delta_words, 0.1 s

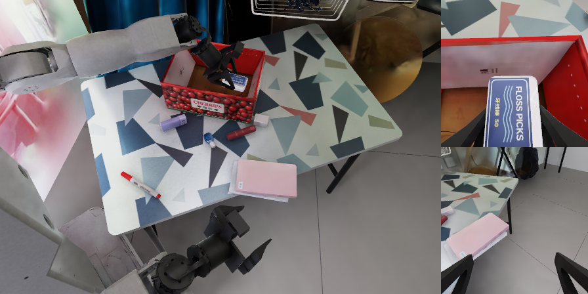R 72 691 217, 75 35 57, 60 2 -80, 89. L 42 766 706, 64 73 -23, -28 -6 -96, 51. Camera 869, 0 86 52, 100 0 0

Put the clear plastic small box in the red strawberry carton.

R left 1 away 2 close 1 L left 7 down 39 near 9 tipnear 5 cw 1 tipleft 2 close 13
